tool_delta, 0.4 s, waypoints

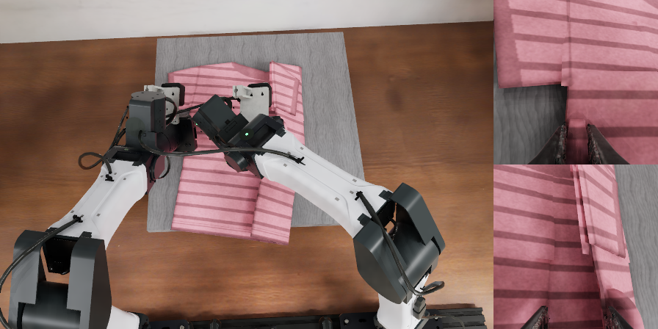R 33 750 371, 25 75 62, 96 -27 -7, 34. L -137 784 401, 26 70 67, 96 -24 -12, 12. Camera 911, -1 93 36, 100 1 0

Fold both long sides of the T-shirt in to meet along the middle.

R545530467501506506501 L510504489512499511488
